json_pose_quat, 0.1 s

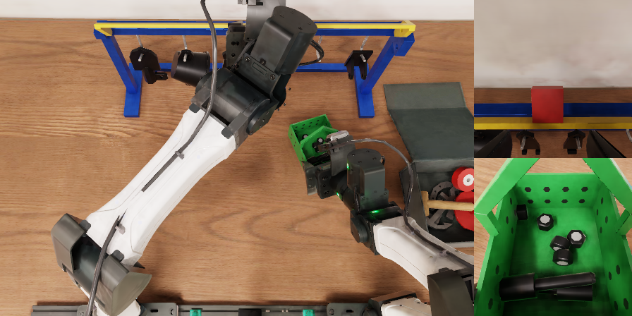R 332 -162 76, 72 24 -65, 31 -95 0, 88. L 461 -4 361, 90 0 -43, 0 -100 0, 50. Camera 42 35 898, 34 -1 -94, 0 -100 0
{"right": {"position": [0.332, -0.162, 0.076], "rotation": [0.067, -0.896, -0.143, -0.415], "gripper": 0.088}, "left": {"position": [0.461, -0.004, 0.361], "rotation": [0.000, -0.846, -0.001, -0.533], "gripper": 0.050}}

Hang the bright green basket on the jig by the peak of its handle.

{"right": {"position": [0.389, -0.138, 0.142], "rotation": [0.017, -0.885, -0.027, -0.465], "gripper": 0.047}, "left": {"position": [0.460, -0.003, 0.364], "rotation": [-0.001, -0.844, -0.002, -0.537]}}
